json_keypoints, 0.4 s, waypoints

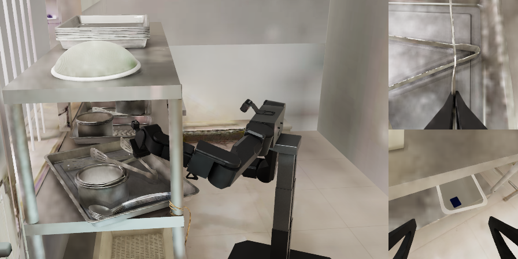R 601 -280 -389, 83 -9 -55, 0 -99 15, 100. L 517 517 56, 54 -36 -76, -57 -82 -2, 3. Base. Camera -246 1908 740, 33 -88 -34, -94 -35 0
{"right": {"points": [501.3, -269.8, -323.2, 601.0, -221.3, -398.6, 600.6, -339.5, -380.2]}, "left": {"points": [453.0, 560.4, 148.2, 510.9, 508.3, 56.3, 523.7, 526.7, 56.6]}, "base": [0.0, 0.0, 0.000]}

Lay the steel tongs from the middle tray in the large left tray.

{"right": {"points": [501.3, -269.7, -323.2, 601.0, -221.4, -398.6, 600.6, -339.4, -380.2]}, "left": {"points": [452.9, 564.5, 147.9, 512.1, 513.7, 56.2, 523.3, 530.3, 56.4]}}
